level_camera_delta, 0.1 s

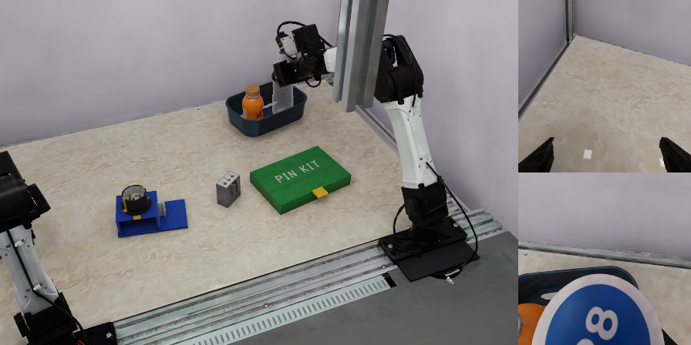R 66 770 1360, -40 57 72, 87 0 49, 60. L -563 827 882, -32 40 86, 87 -24 44, 94. Camera 909, 0 64 77, 100 1 0

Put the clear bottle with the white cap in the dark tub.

R500500500500500500497 L500500500500500500500
